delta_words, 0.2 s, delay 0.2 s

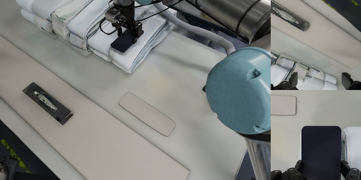R -55 504 576, 0 100 1, -81 -1 59, 77. L -609 256 404, 3 87 49, -100 -1 6, 88. Camera 686, -3 85 52, 100 4 0

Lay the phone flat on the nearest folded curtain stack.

R left 10 down 3 away 9 cw 1 close 17
